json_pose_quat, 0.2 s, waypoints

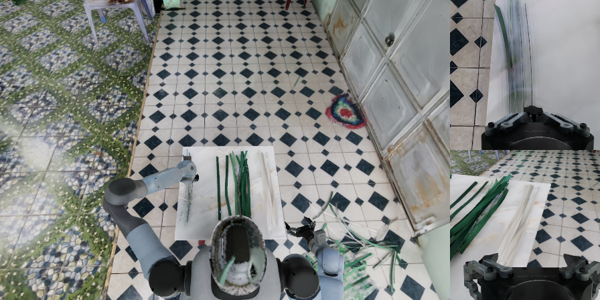R 293 -333 126, 77 21 -60, 25 -97 -2, 103. L 565 199 25, 26 0 -97, 1 -100 0, 2. Camera -99 38 1385, 54 -2 -84, -3 -100 1
{"right": {"position": [0.293, -0.333, 0.126], "rotation": [0.067, -0.889, -0.108, -0.441], "gripper": 0.103}, "left": {"position": [0.565, 0.199, 0.025], "rotation": [0.000, -0.991, -0.004, -0.130], "gripper": 0.002}}

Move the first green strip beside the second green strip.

{"left": {"position": [0.564, 0.195, 0.035], "rotation": [-0.002, -0.992, -0.004, -0.130], "gripper": 0.000}}
